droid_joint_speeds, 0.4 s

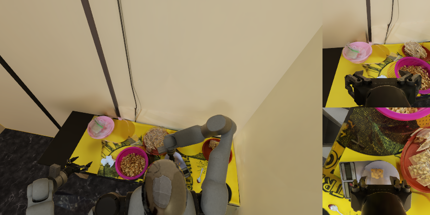R joints 49 75 -110 111 64 -41 -26, 357 -88 90, 2 -5 -100, 96 28 0, 65. L joints 143 -53 -113 -121 -53 36 51, 294 470 289, 74 -29 -60, -34 -94 3, 102. Camera -116 23 1304, 63 -4 -77, -3 -100 2

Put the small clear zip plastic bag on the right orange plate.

[-0.17, 0.11, -0.17, -0.08, 0.16, 0.10, 0.29, 0.36, 0.00, 0.00, 0.00, 0.00, 0.00, 0.00, 0.00, 0.00]
